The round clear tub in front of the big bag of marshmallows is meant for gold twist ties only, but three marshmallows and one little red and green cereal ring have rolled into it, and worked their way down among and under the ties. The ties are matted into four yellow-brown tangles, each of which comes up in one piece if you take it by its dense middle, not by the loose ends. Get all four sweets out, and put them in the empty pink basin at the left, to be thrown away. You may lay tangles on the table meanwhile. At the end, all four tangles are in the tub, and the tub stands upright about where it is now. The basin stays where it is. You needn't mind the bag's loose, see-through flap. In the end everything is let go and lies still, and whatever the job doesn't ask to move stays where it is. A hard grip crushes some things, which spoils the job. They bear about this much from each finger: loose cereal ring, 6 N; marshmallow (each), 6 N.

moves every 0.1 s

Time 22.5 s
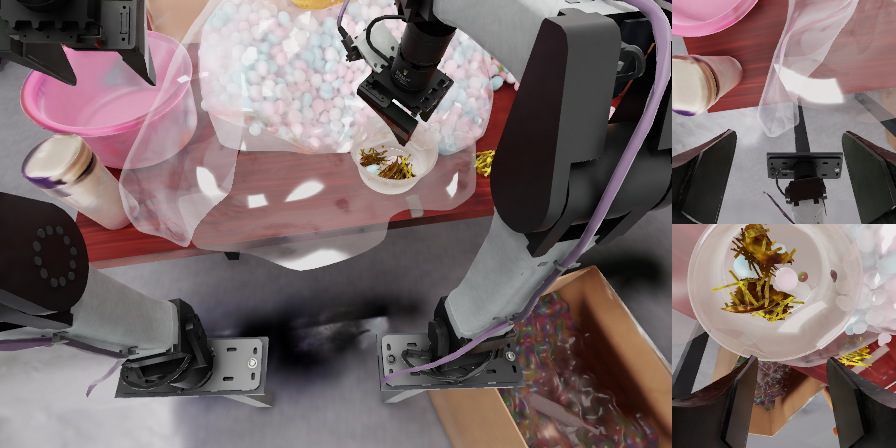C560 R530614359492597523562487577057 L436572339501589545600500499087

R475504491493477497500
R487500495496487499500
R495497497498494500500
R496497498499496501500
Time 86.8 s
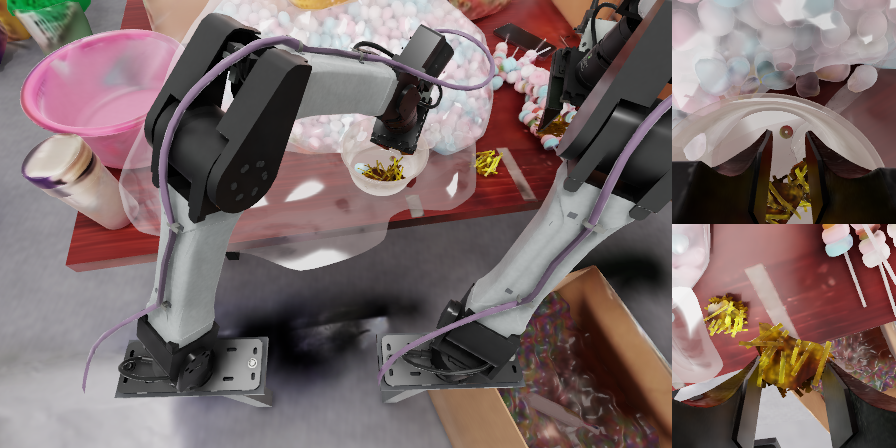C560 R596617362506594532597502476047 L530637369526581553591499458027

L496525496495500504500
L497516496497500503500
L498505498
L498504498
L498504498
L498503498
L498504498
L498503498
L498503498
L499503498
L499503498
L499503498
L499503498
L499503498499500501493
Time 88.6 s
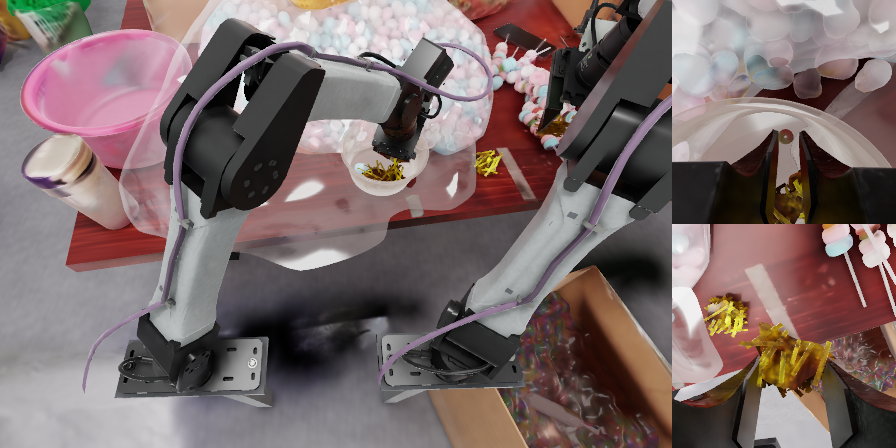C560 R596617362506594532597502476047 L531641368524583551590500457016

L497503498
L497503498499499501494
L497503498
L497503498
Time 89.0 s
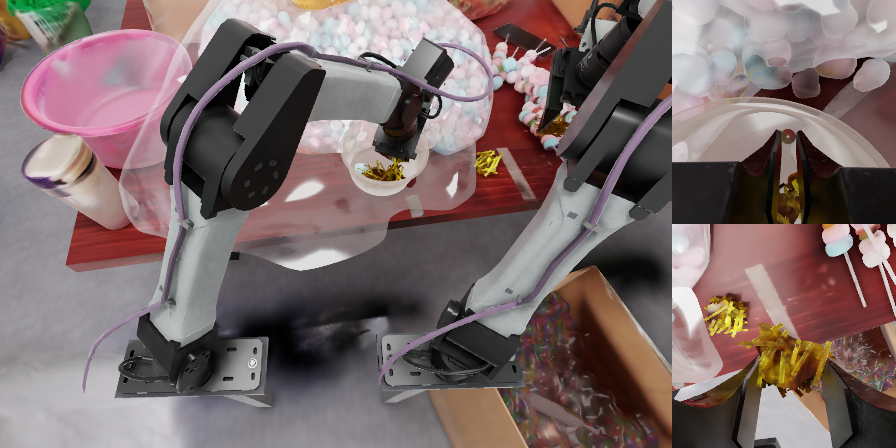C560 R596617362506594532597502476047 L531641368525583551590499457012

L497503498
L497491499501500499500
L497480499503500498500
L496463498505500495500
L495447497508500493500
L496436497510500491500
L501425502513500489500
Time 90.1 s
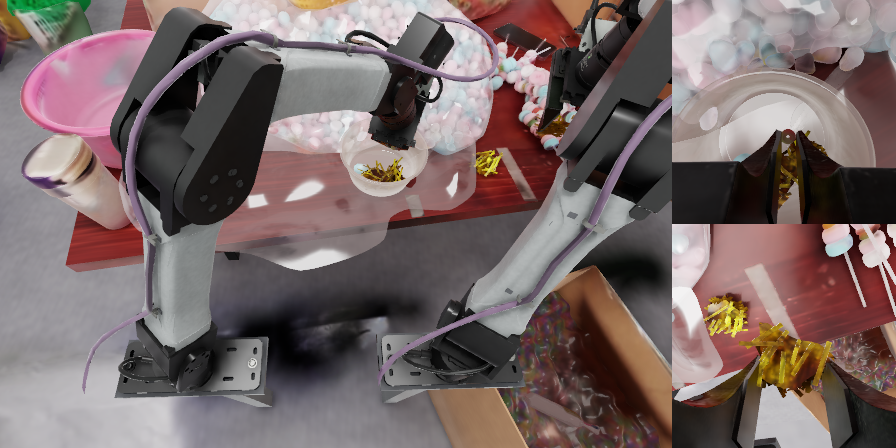C560 R596617362506594532597502476047 L528630366528580554590498457012

L503470505507500494500
L504470506507500494500
L504471506507500494500
L504474506506500494500
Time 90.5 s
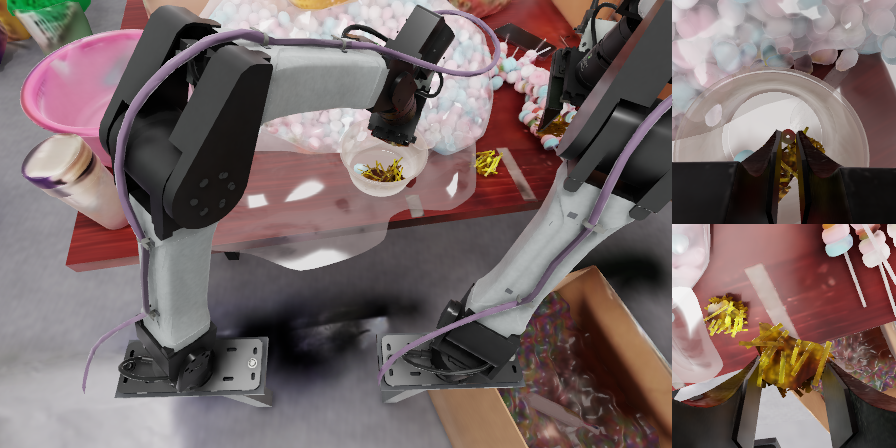C560 R596617362506594532597502476047 L528625366529578556590497457012

L504482506505500496500
L503492505503500497500
L502499504
L501501503
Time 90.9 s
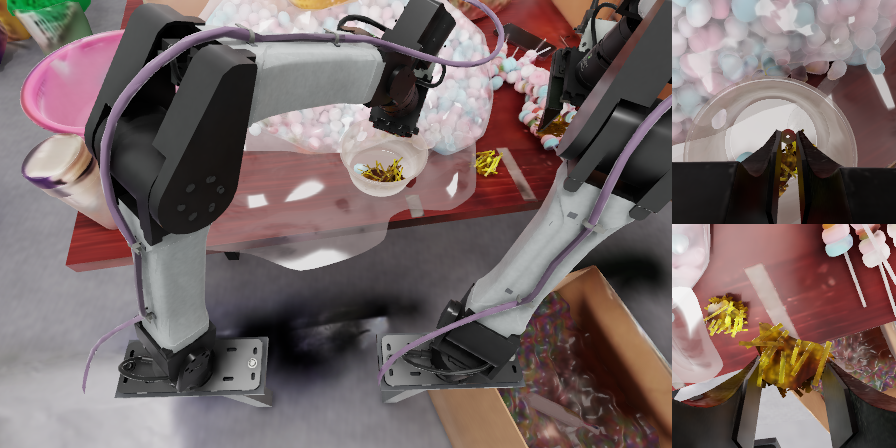C560 R596617362506594532597502476047 L529622367532575559590495457012

L501502501
L501503500
L501503499
L500504499
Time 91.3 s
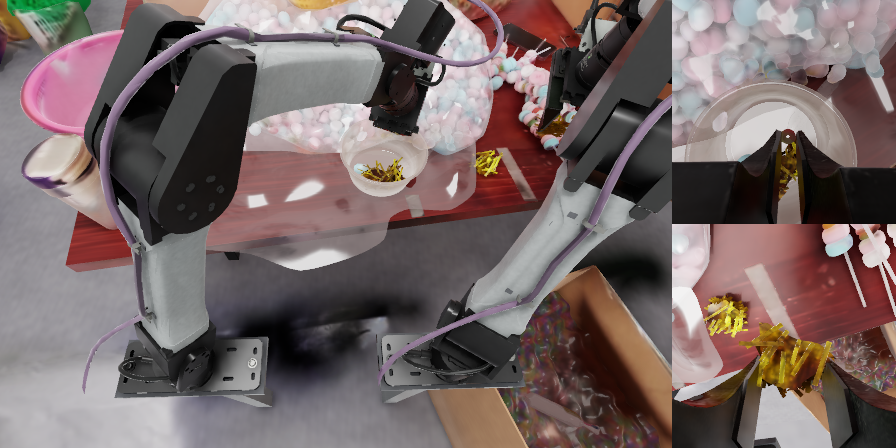C560 R596617362506594532597502476047 L529621367532574559590495457012

L500503499
L500503499
L500503499
L500503499
L500502500
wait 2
L492492500
L484482499
L464471498499497501500
L447460496498496501500
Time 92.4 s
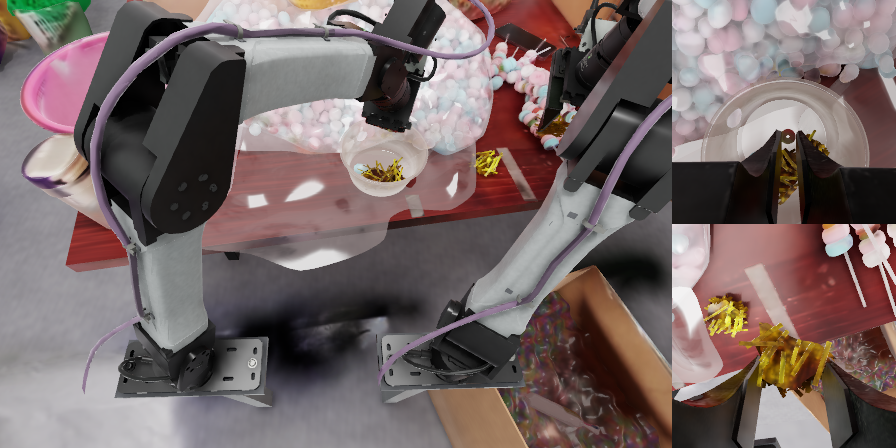C560 R596617362506594532597502476047 L524619369530574560592495460012

L431458492497494502500
L423464489496493503500
L420476484494492504500
L420484482492493505500
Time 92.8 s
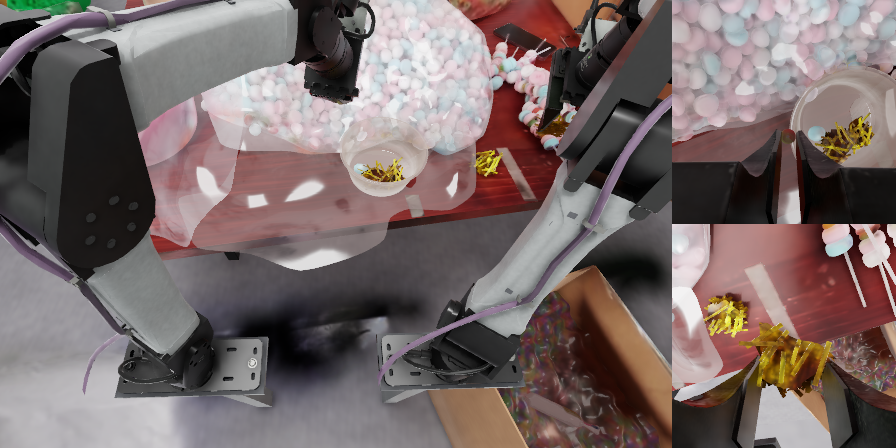C560 R596617362506594532597502476047 L500606371522574564596496472012

L421486482491493504500
L421485484491494504500
L422487486491494503500
L423488488491494503500
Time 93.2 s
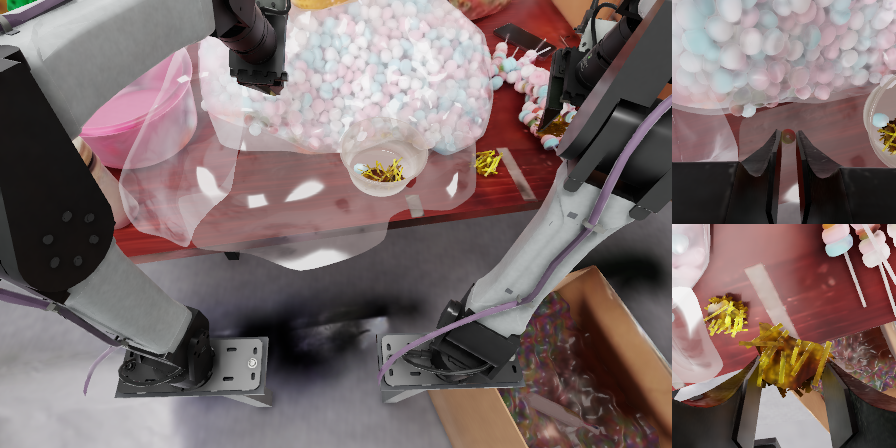C560 R596617362506594532597502476047 L472602371510578561599498487012

L426487493492495502500
L428483498494495501500
L430484505496496501500
L431492509494496501500
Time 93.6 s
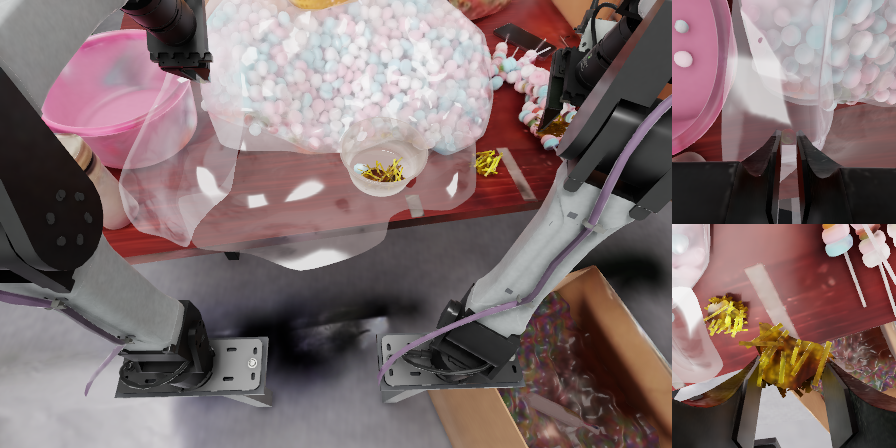C560 R596617362506594532597502476047 L445597373500580560600500501012

L432502513492496501500
L433506515491496501500
L433505515492496500500
L433503516493495500500
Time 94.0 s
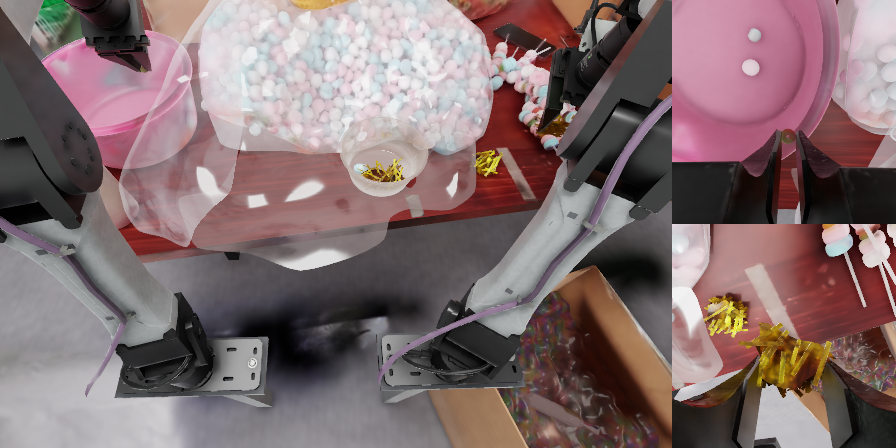C560 R596617362506594532597502476047 L419598381491582556599503512012

L435511516493494500500
L437520516492493500500
L453544511487497496500
L465562507483500493500
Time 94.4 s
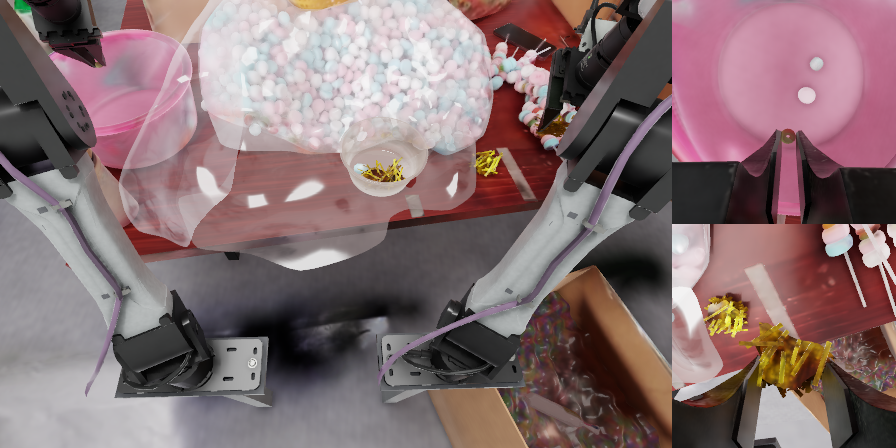C560 R596617362506594532597502476047 L397605389485585551597504522012

L482576501481502491500
L493580498481503491500
L501569496485504492500
L502556497490503493500
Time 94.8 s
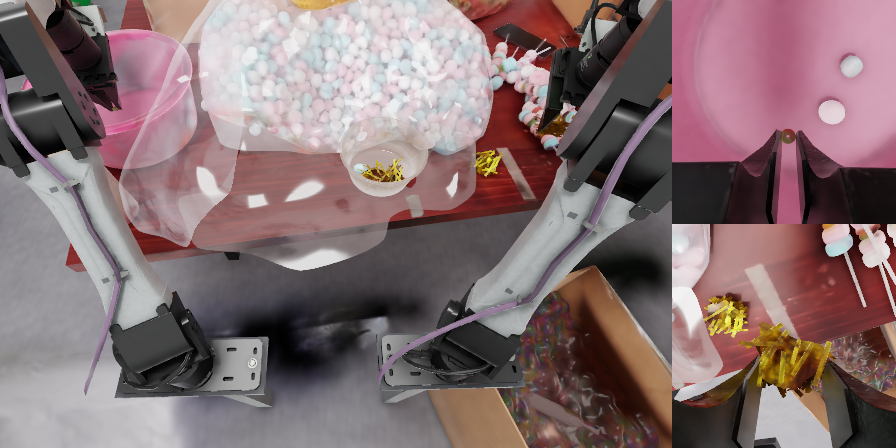C560 R596617362506594532597502476047 L393629389491593534598502522012

L502540498495503495500
L502534499498502497500
L502529499498502497500
L502523499498502497500
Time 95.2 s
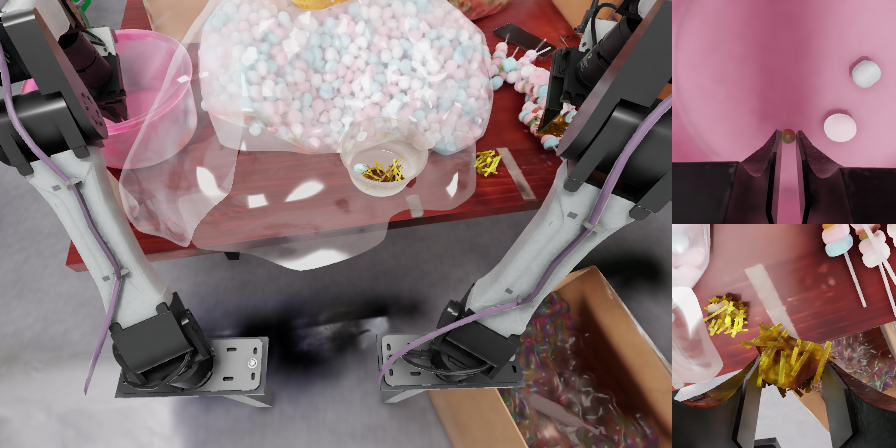C560 R596617362506594532597502476047 L393637389492594532598501521012

L501515500499502497513
L503513498498502497513
L504514496497502497509
L504514495497502496500
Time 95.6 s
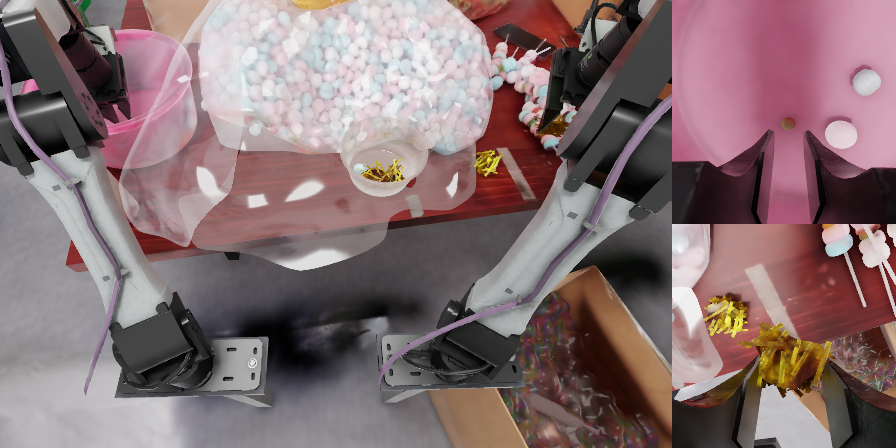C560 R596617362506594532597502476047 L393637390491594534598502521024

L504514495497502496500
L504514495497502496500
L504513495497502497500
L504510496497501497500
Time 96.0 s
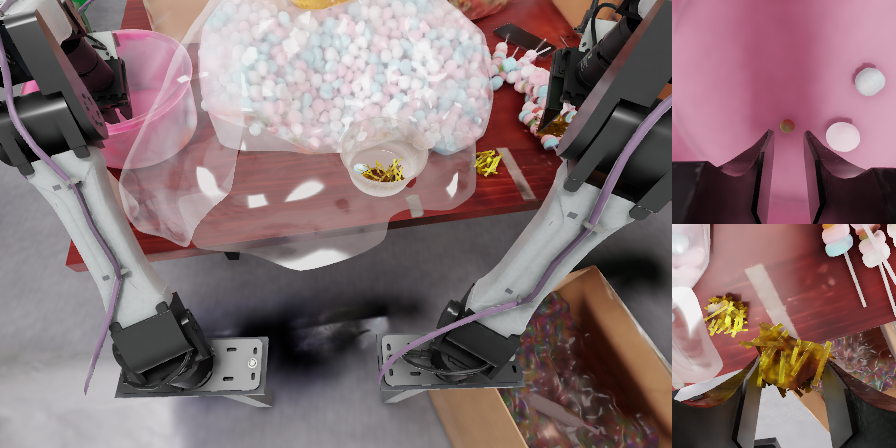C560 R596617362506594532597502476047 L393640389493594532598500520024

L503505497
L502500499
L501497499
L500497499
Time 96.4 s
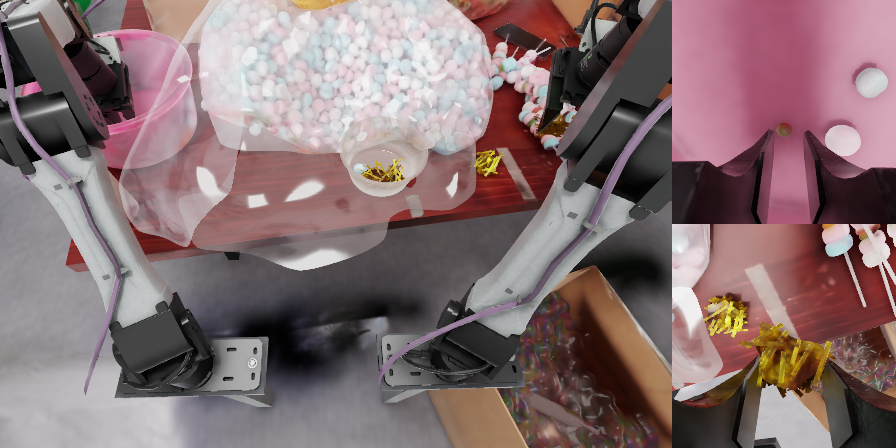C560 R596617362506594532597502476047 L394641389495595532598499520024

L500497499
L500497499
L499496500
L499496501
L499496501
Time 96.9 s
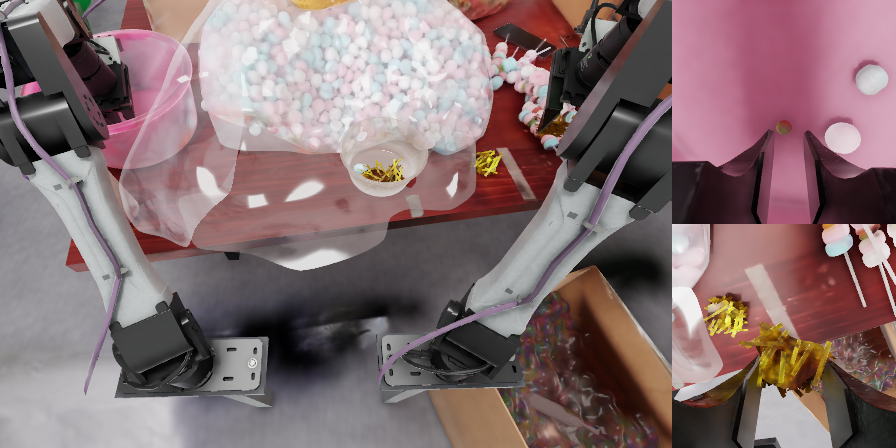C560 R596617362506594532597502476047 L394641388495595531598499520024

L499497502
L499498501
L499498501
L501485500502500502500
L502472499504500502500
L505449497506500503500
L508425496510500505500
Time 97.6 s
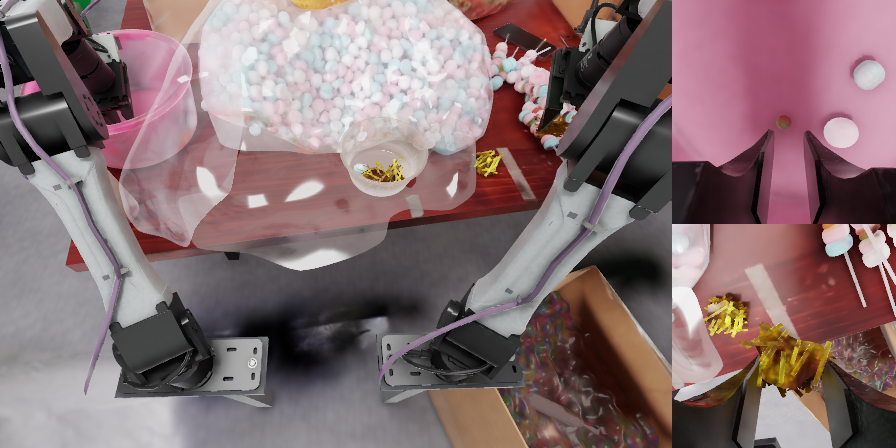C560 R596617362506594532597502476047 L394638387495595531598499520024

L510401496513500507500
L512389496516500508500
L525395492515498507500
L540410485512496505500
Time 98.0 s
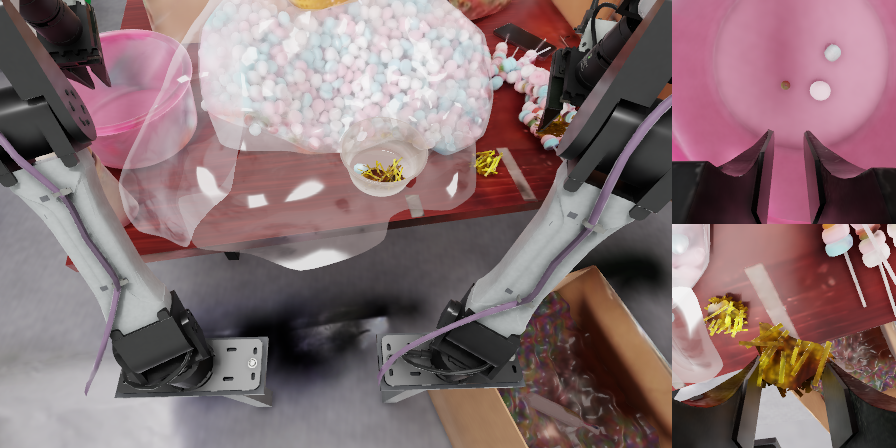C560 R596617362506594532597502476047 L396609386489589545598502520024

L563440478506491502500
L576464474502486500500
L582487468499482498500
L578496469499478498500
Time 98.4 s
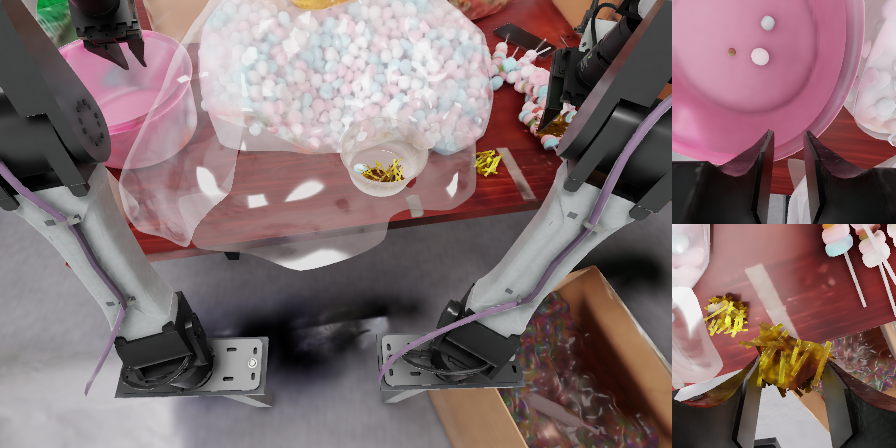C560 R596617362506594532597502476047 L422598380489588545597500524024

L573497470500476499500
L571494472502474500500
L570495473503474500500
L570498472502474500500
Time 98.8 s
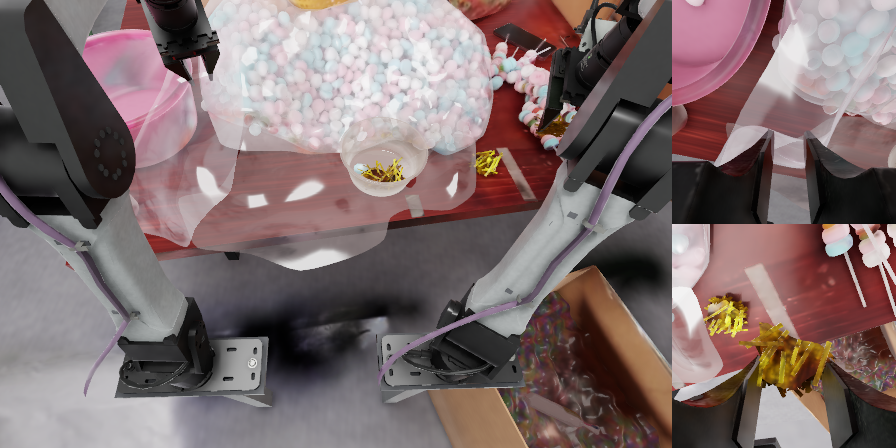C560 R596617362506594532597502476047 L449599372485590541593499538024

L569503474502473500510
L568507475502472500510
L567512479502472500507
L567517484501472500500
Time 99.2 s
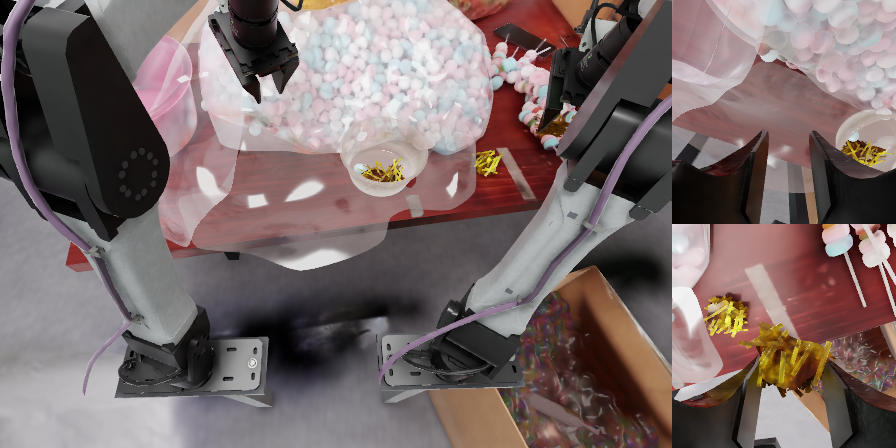C560 R596617362506594532597502476047 L476601365482591537585496552034

L567521490501473501500
L568522492501473501500
L561522492502474501500
L555523492502475502500
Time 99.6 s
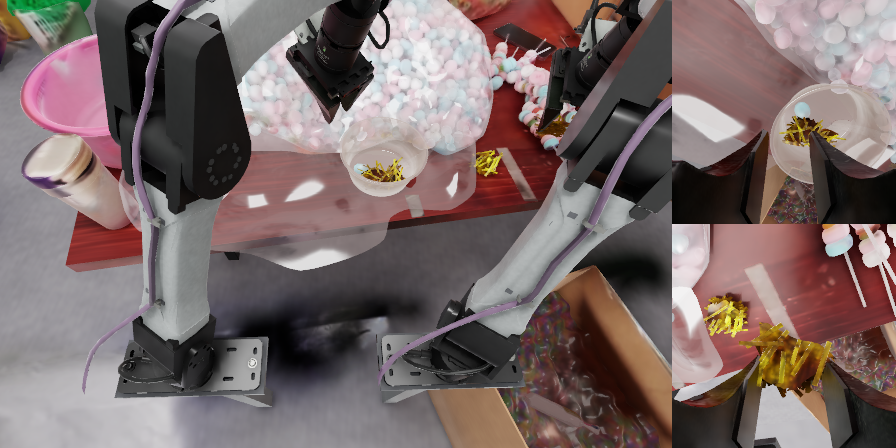C560 R596617362506594532597502476047 L502609363479592531574494567034

L536527492500480505500
L523530494498485508500
L508532494496490511500
L501531496495494512500
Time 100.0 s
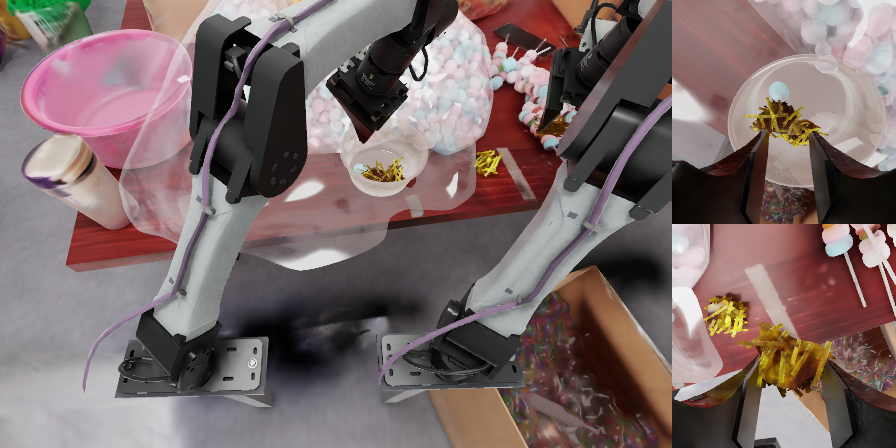C560 R596617362506594532597502476047 L514619362474593525566499575034

L495520496497496510500
L492509496499497508500
L491500495501498507500
L492498496502498506500
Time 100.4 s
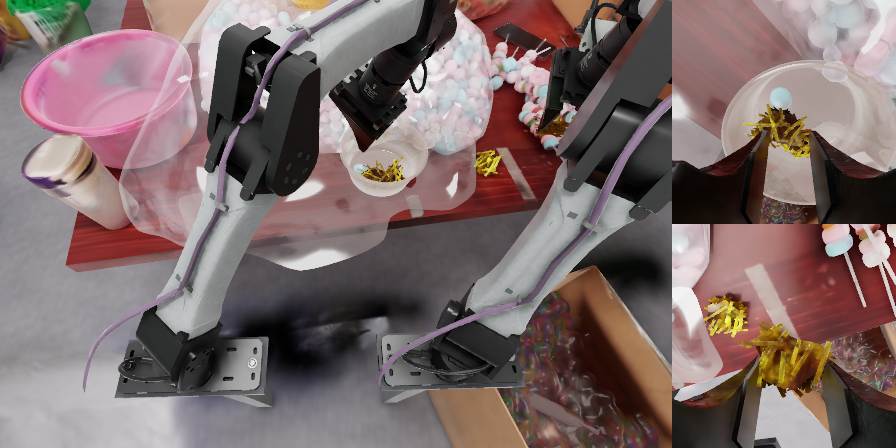C560 R596617362506594532597502476047 L514623361470593521565503576034

L492498496502498506500
L492498496502499506500
L493498496501499506500
L495499496501500505500
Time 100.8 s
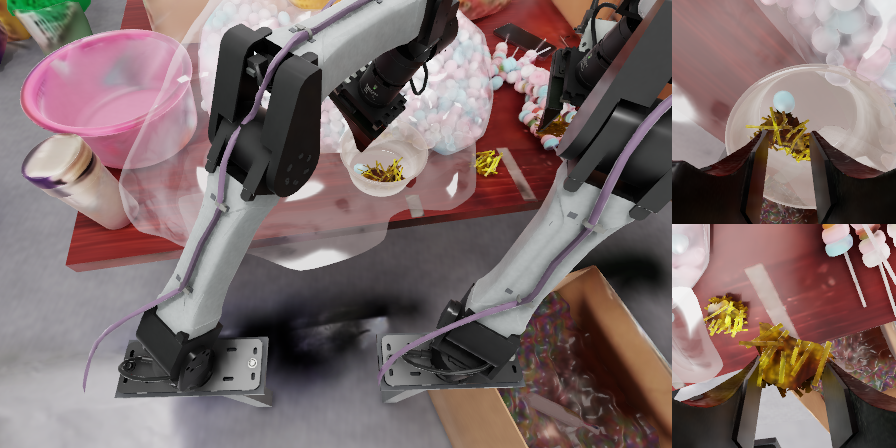C560 R596617362506594532597502476047 L513623361467592522564505577034

L496499497500500503500
L497500499
L498500500
hold
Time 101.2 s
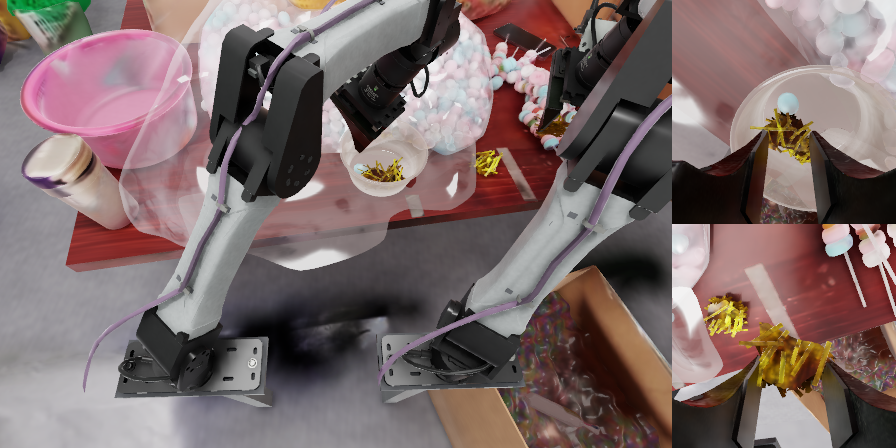C560 R596617362506594532597502476047 L512623361465591522564506577034

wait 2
L499505500499500501500
L498510499498500501500
L498517499497500502500
L498522500496500503500
L502523503497500502500
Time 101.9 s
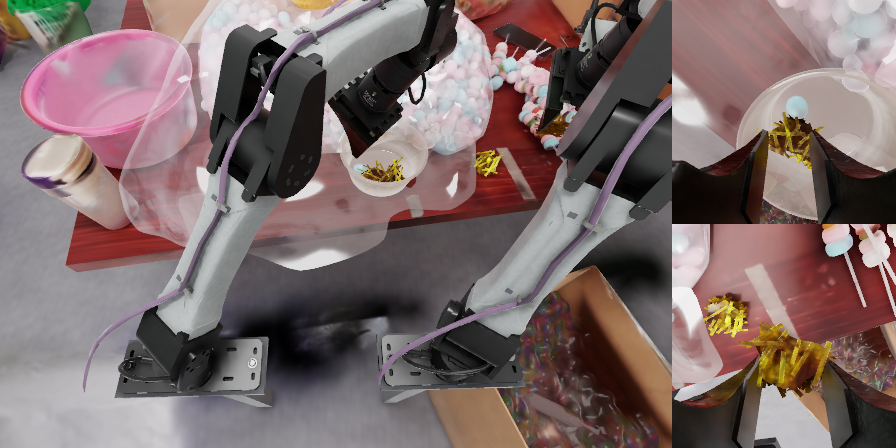C560 R596617362506594532597502476047 L511625359462591520563510577034

L502528504496500503500
L503531504496500503500
L503530504496500503500
L503525505497500502500
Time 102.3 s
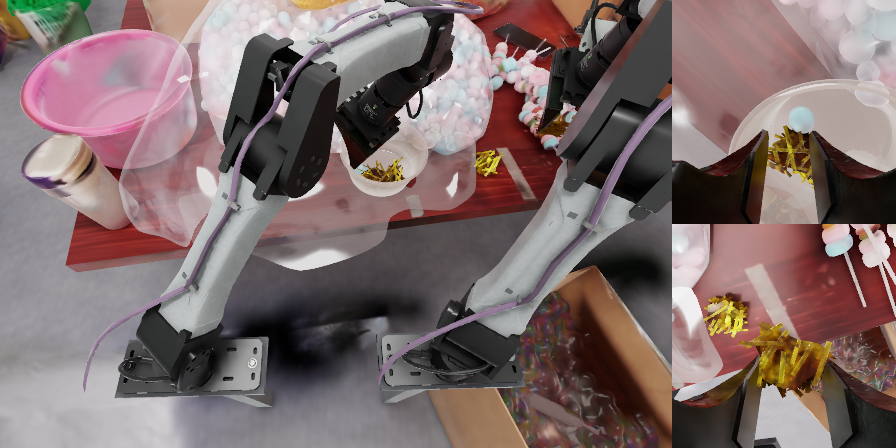C560 R596617362506594532597502476047 L510633358458590515563517576034

L504521506
L505517506499500500500
L505516507
L505515507500500500500
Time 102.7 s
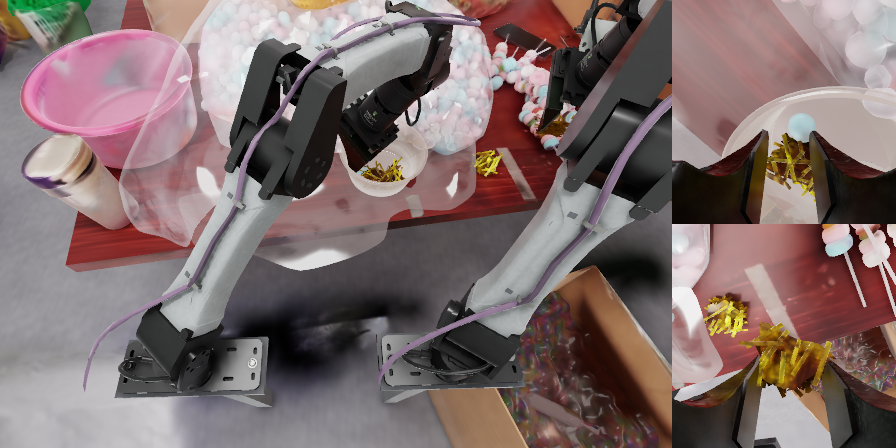C560 R596617362506594532597502476047 L510636358457589513563519576034

L505515507
L505515507
L504515506
L505514505
L505514506
L504514505
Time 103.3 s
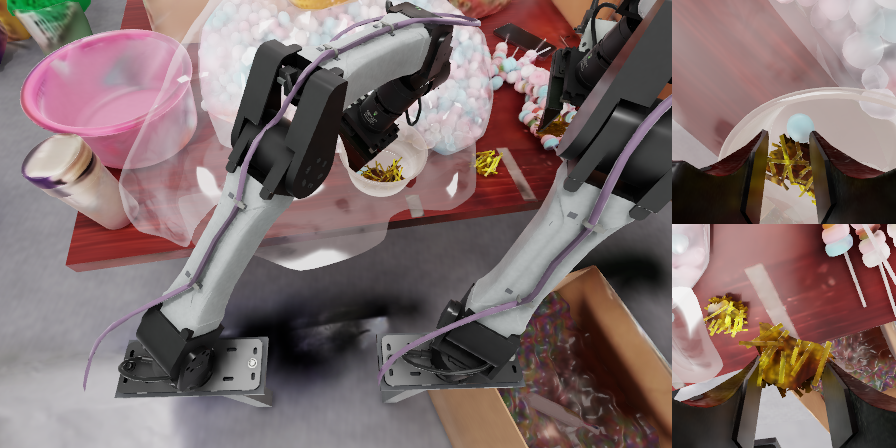C560 R596617362506594532597502476047 L510636359457589513563519576034

L504514505
L503513504
L503512502
L501509499
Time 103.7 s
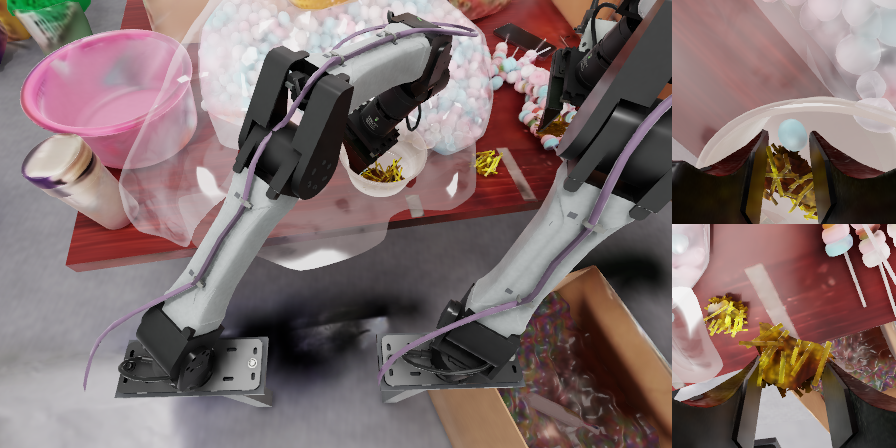C560 R596617362506594532597502476047 L511640360455589513562520575034

L502499500
L502495501
L502495501
L502495501
L502495501
L502495501
L502495501
L502495501
L502495501
L502495501
L501496501500500498493
L501497501500500498493
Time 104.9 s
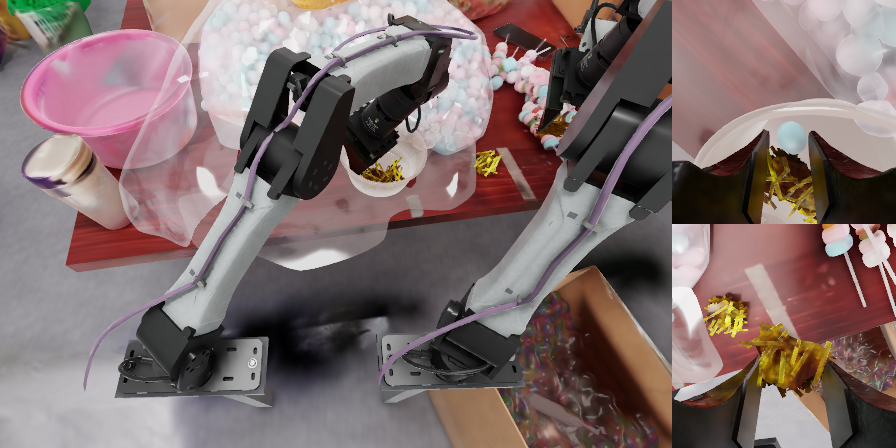C560 R596617362506594532597502476047 L511641360456589513562520576030

L501497501500500499492
L499496500
L499496499500501500494
L499496499500501500495
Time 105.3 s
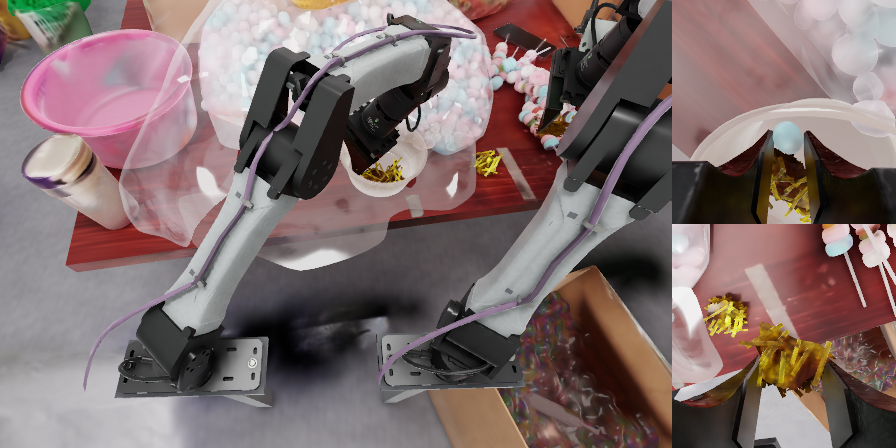C560 R596617362506594532597502476047 L511641360456589513562519576024

L499496499
L499497499
L499497499500500500506
L499497499
L499497499
L498497499
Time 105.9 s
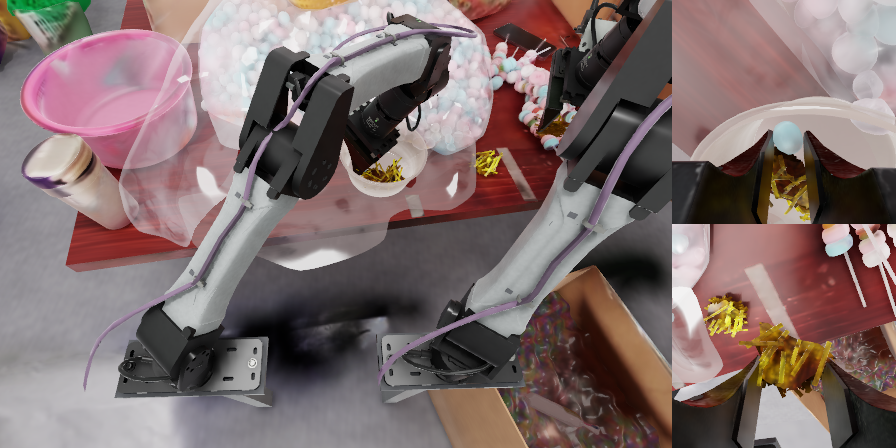C560 R596617362506594532597502476047 L511641360457589513562519576024

L498498499
L498499499
hold
L498501500
L498501500
L498501500
L498501500
L498501500
L498501500
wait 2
L501491501501501499500
L503480502503501497500
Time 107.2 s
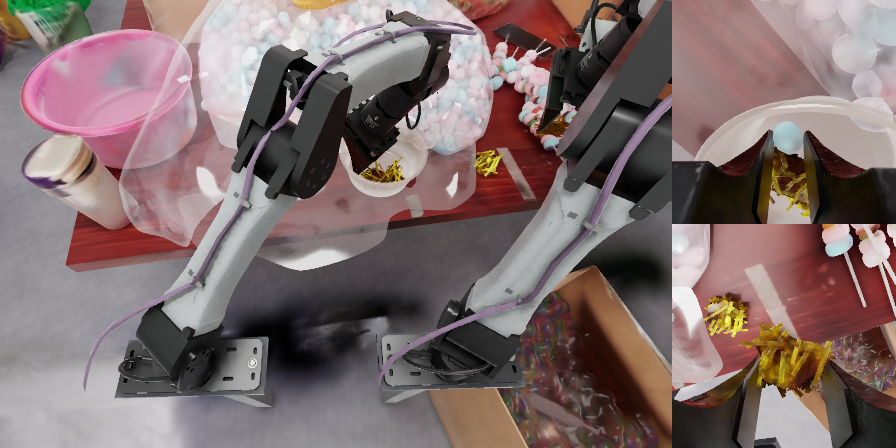C560 R596617362506594532597502476047 L511640360457589513563519576024

L504466502506501495500
L505453502509501493500
L505448500510501492500
L504451498509501493500
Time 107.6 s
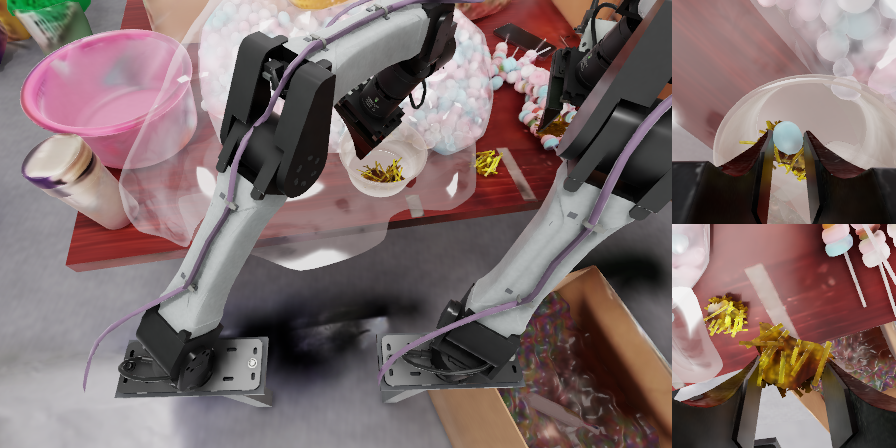C560 R596617362506594532597502476047 L512627362464591521564507577024

L502471496505501496500
L501489495
L501500495
L501502495
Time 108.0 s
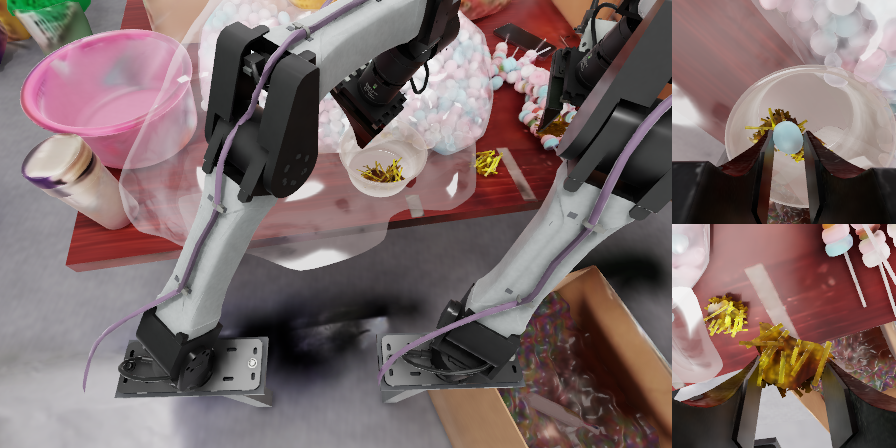C560 R596617362506594532597502476047 L512622361467591524564503577024

L502501496
L501500497
L501500499
hold
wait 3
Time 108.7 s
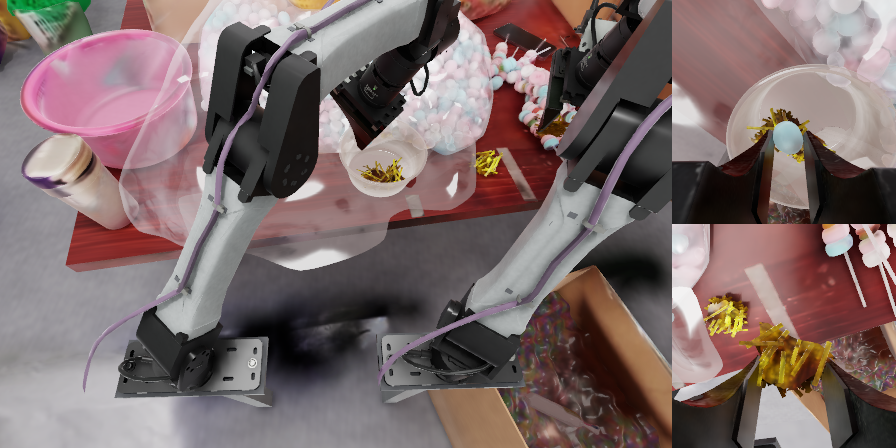C560 R596617362506594532597502476047 L512622361466591524564504577024

hold
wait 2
R486498501503494499500 L492489500502500499500
R473497501505489499500 L484479500503500498500
R476496500505490499500 L465467502505503498500
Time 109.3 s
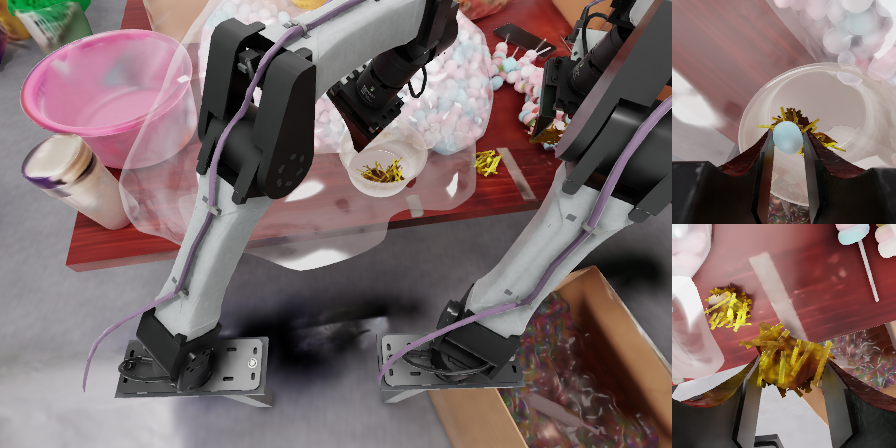C560 R592620360504596529598503478047 L510620358466591523565505576024

R485488507508492498500 L452457508508505497500
R496485512509495497500 L436459515509508498500
R499489510508496498500 L429465522510511499500
R473488509511487499500 L427473524509515501500
